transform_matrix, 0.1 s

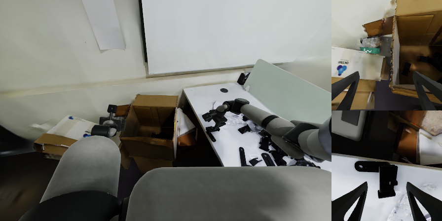R 542 -236 82, -5 16 -99, 94 33 0, 67. L 519 379 149, 75 12 -65, 0 -98 -19, 89. Base. Camera 60 65 702, 71 1 -71, 0 -100 -2
right matrix: -0.326 0.944 -0.052 0.542 0.930 0.330 0.163 -0.236 0.171 0.004 -0.985 0.082; gripper: 0.067
left matrix: 0.660 -0.002 0.752 0.519 -0.143 -0.982 0.124 0.379 0.738 -0.189 -0.648 0.149; gripper: 0.089
base: 0.000 0.000 0.000

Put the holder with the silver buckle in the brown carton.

right matrix: -0.313 0.948 -0.054 0.545 0.936 0.317 0.153 -0.243 0.162 -0.003 -0.987 0.059
left matrix: 0.658 -0.001 0.753 0.519 -0.144 -0.982 0.124 0.379 0.739 -0.190 -0.647 0.149
